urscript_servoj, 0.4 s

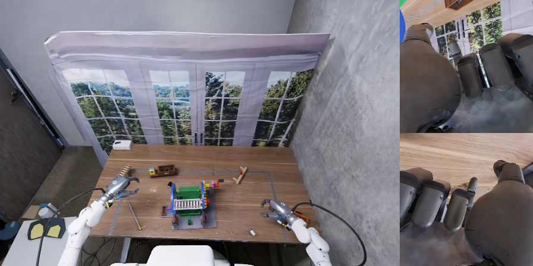R joints -99 -61 22 -90 -4 32 9, 415 -406 100, 10 47 -88, -96 26 3, 33, tips -73 -141 227, -72 -183 228, -35 -148 128, -15 -150 123, 1 -156 117. L joints 81 55 -21 -100 21 -33 -1, 500 324 235, 38 -46 -81, 91 4 40, 30, tips -58 151 220, -57 190 221, -27 155 120, -5 155 118, 13 161 109. Camera -129 -55 1312, 70 1 -71, 1 -100 -1
servoj([-1.7213, -1.0674, 0.3925, -1.5668, -0.0666, 0.5599, 0.1632]) # right
rq_move(167) # right
set_thumb([-0.073, -0.141, 0.227]) # right
set_index([-0.072, -0.183, 0.228]) # right
set_middle([-0.035, -0.148, 0.128]) # right
set_ring([-0.015, -0.150, 0.123]) # right
set_little([0.001, -0.156, 0.117]) # right
servoj([1.4156, 0.9566, -0.3650, -1.7433, 0.3728, -0.5827, -0.0158]) # left
rq_move(176) # left
set_thumb([-0.058, 0.151, 0.220]) # left
set_index([-0.057, 0.190, 0.221]) # left
set_middle([-0.027, 0.155, 0.120]) # left
set_ring([-0.005, 0.155, 0.118]) # left
set_little([0.013, 0.161, 0.109]) # left

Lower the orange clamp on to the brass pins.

servoj([-1.7927, -1.0445, 0.4861, -1.4764, -0.1298, 0.5961, 0.1446]) # right
rq_move(168) # right
rq_move(179) # left
